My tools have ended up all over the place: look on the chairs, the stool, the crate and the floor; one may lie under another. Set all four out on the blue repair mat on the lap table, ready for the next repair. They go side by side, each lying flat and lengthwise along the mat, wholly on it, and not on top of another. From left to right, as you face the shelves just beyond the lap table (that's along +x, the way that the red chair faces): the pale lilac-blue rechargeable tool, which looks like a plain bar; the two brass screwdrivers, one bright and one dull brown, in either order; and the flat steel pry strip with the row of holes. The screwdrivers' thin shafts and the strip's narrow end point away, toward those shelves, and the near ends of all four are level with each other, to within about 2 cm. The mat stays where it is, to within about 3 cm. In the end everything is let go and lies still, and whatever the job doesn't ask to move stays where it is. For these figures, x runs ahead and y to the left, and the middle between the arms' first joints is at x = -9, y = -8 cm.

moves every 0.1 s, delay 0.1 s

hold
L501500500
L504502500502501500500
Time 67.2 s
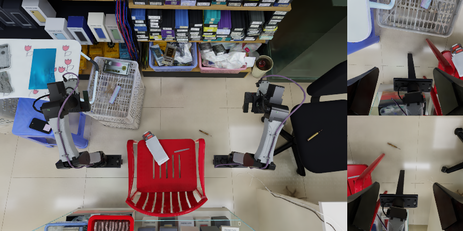C576 R609751323499587549600501501087 L385753321497590544600502503087

L507503500
L514506500506502499500
L521504501510503499500
L529508503514505498500
L532510509518506498500
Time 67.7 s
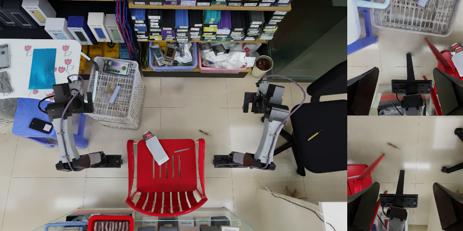C576 R609751323499587549600501501087 L389758321500590544600501500087

L533523524520507497500
L533531538521507496500
L532540551522509494488
L532543560523511494488
L532541561524513493481
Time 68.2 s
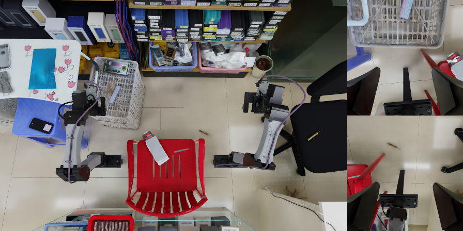C576 R609751323499587549600501501087 L401777326507583555599499489079

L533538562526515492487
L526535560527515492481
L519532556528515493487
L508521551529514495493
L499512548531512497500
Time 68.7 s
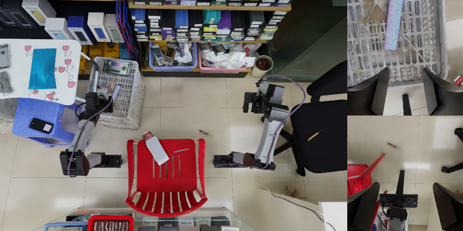C576 R609751323499587549600501501087 L408803341520572566597494476052

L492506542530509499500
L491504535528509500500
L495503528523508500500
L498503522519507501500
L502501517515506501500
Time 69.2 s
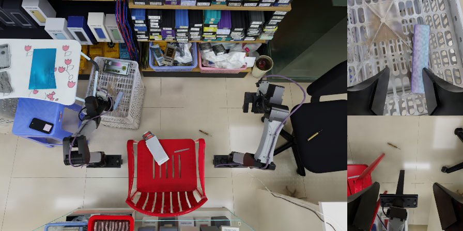C576 R609751323499587549600501501087 L403815350525556579595499470052

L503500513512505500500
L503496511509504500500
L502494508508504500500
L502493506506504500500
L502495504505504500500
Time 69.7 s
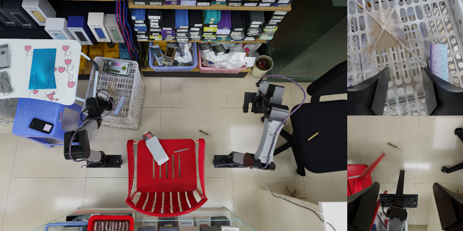C576 R609751323499587549600501501087 L404817353527550582595502468052

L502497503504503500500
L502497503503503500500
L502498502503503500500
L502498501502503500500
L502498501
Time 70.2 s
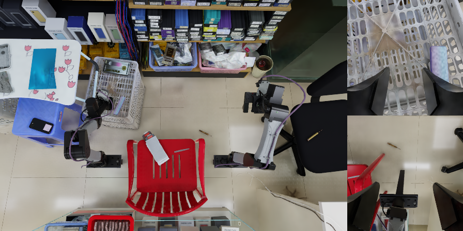C576 R609751323499587549600501501087 L404816354528548583594503467052

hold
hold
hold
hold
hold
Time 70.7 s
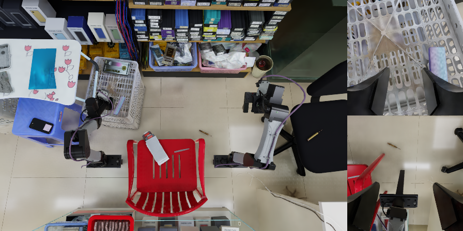C576 R609751323499587549600501501087 L404816354529547583594503465052

L502500498
L504499495
L510499490
L514496486
L520492483501498500500
L521487484502497500500
L518488485502495500500
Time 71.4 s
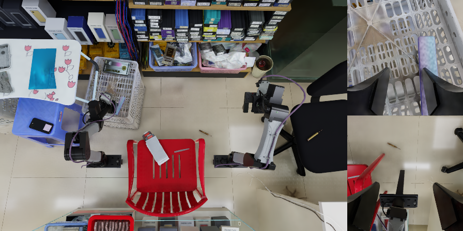C576 R609751323499587549600501501087 L409818348532550581593502462052

L514492487502494500500
L509496490501494500500
L506497493502494500500
L502497499503494500500
L501497501504494499500
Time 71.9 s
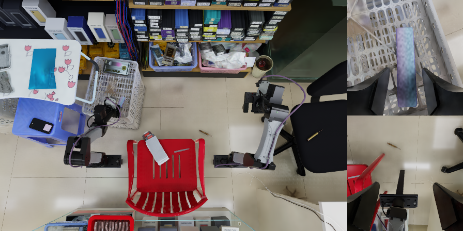C576 R609751323499587549600501501087 L415820342532551580592502462052

L500499504504495499500
L500503504503496499500
L499506503502496500500
L499505503501496500500
L500502503502496500500
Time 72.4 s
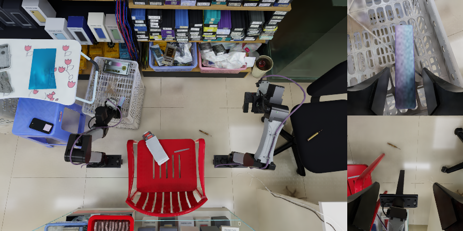C576 R609751323499587549600501501087 L416822342531549581593502463052

L500503502501496500500
L499503500500496500495
L499503499499496500495
L499503498498497500500
L499503499498497500500
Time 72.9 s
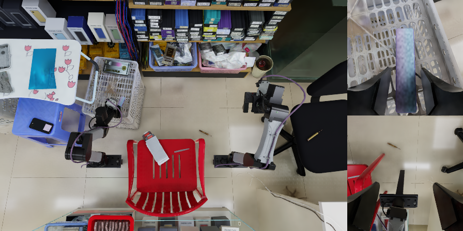C576 R609751323499587549600501501087 L416822343531547583593503463048

L499503499498497500500
L499503498498497501500
L499503498498498501490
L499503498498498501490
L498503498499499501494
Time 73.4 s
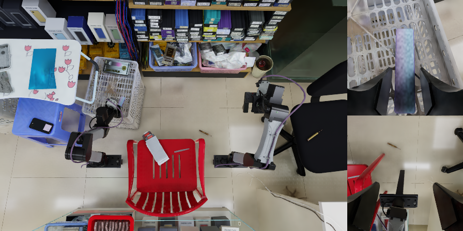C576 R609751323499587549600501501087 L416822343530547583594503465041

L497503498
L497503498
L498503498
L498503498499499500478
L498503498499499500478
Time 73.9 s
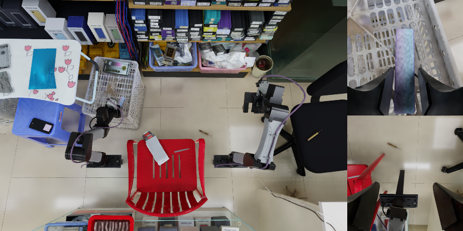C576 R609751323499587549600501501087 L416822343529547583594502466034

L498503498499500500486
L499503498499500500486
L499503498499500500486
L500503498
L500503498
L500503498
L500503498
L500503498
L500503498
L500503498
L500503498
L500502498
L500502499
L500503499
L500502499
R500501500 L500502499
R500501501 L500501499
R500505503499499500500 L500497499
R499508506499498500500 L500493499
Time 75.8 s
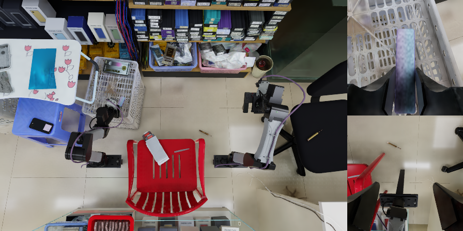C576 R609752323499588548600501501087 L416822343529547584594503466030

R498519510497496500500 L500483499
R498526516496493499500 L500472500
R496539521494490499500 L500454506
R494547525494488499500 L499437515504500500490
R491559524493485500500 L496417527509499500490
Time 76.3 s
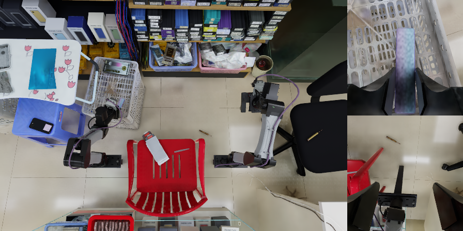C576 R608762326496592540600501506087 L415819340528553580594501466030

R489566525493483500500 L492402536513499499490
R487572522493482500500 L487392540515499500490
R485576520494481501500 L484386538516499500490
R485579515495481501494 L481384530517500500490
R484579512496480501494 L479383523517501500490
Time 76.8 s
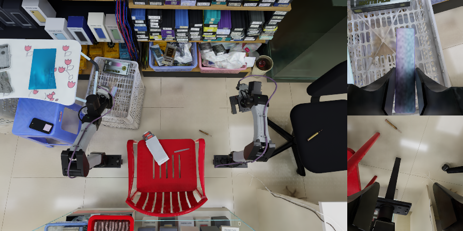C576 R604792329490597522597505525086 L409792351522550584596504472030

R484580510497480501485 L471385516516500501490
R484580509498480502488 L466385512516500501490
R484581508500481502481 L456393508514498502490
R484582508501481502487 L449404506512498502490
R484582507502480502481 L441423506508497502490
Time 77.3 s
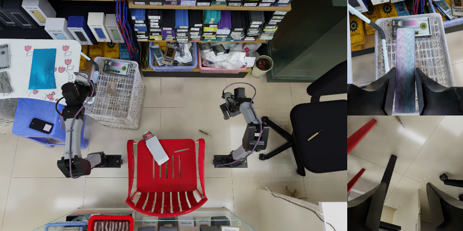C576 R598827327485599508589510545062 L391759358513542590598508482030

R483583507503480502488 L436436506506498502490
R484583504505481503482 L433448507506498502490
R483582502505481503488 L432454507506498503490
R483582501507481503487 L431464507506499503490
R481582501508480503493 L430470508506499503490
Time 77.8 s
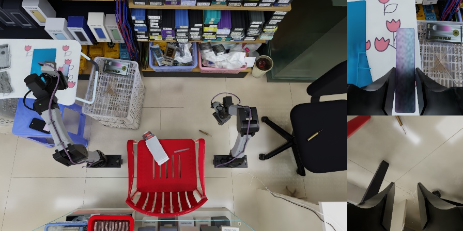C576 R593861324483599501576512564035 L358747361500546589600506497030

R481582497510480503500 L432479506505500502490
R481581496511479503500 L435485505505500502490
R482577493512480504500 L444488502505501502490
R482575492513480504500 L450489501505501503490
R484566495513482504500 L461486500506502503490
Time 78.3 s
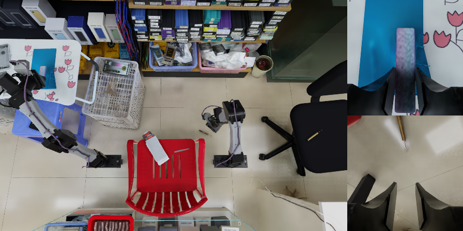C576 R588895316481598502558509581030 L326754361493553584600501507030

R485560499514484504500 L469482500507503504490
R487548505512488504500 L480478501508504505490
R490541506510491504500 L486474503509504506490
R492529507507494504500 L494470505510505506490
R494522505504496503500 L497469507510505507490
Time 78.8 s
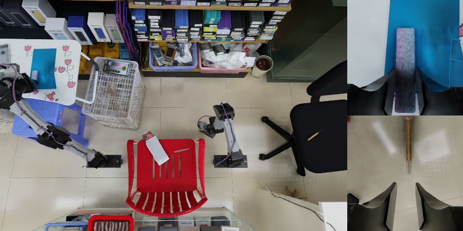C576 R585917311479597509545501590030 L313760358493556582599498510030

R495513502501497502500 L499469507510504507490
R496509498 L499468508510504507490
R497506494 L499469508510504506490
R497506492498498502500 L499468508510504507490
R498506490498498501500 L499468508510504507490
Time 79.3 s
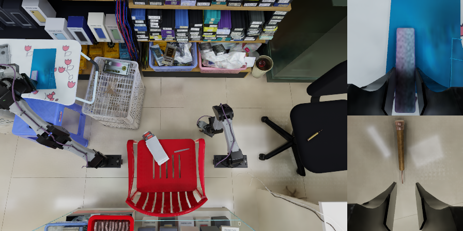C576 R584920315478597513543498590030 L313760358493556583600498509030

R498506490497498501500 L499471507509503506490
R498504492498499501500 L499477506507502505490
R498502496 L498484504505501504490
R499501498 L498490502503501503490
L499494501
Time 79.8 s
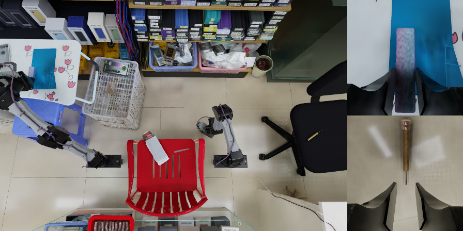C576 R583921313476597511542500591030 L313754360494550587600501506030

L499497500
hold
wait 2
R499503501 L500502503
R498506502 L499504506
R496512503 L497507513
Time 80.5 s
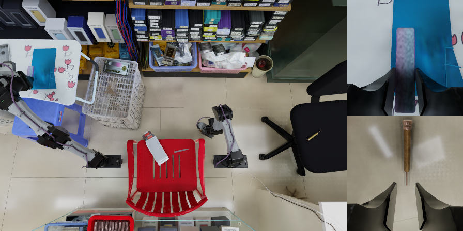C576 R583922313476596511542500591030 L312752360493548587600503506030

R494517503 L496513520
R494519502 L495519524
R496519499 L498523525497500498490
R499516496497502500500 L501523520497500498490
R501514495497503500500 L502521512497499498490
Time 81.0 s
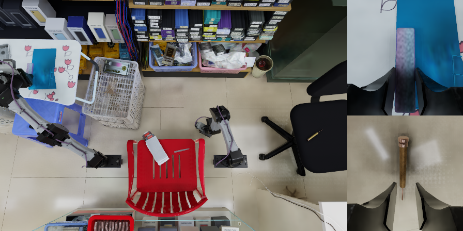C576 R580929316475596514539497592030 L310755366494547588600505504030

R502511494497503500500 L502519506497498498490
R503508493496503499500 L501519504497497498490
R503506493496503499500 L503513503498497499490
R502504494497503499500 L503505502
R502503494497503500495 L504498501
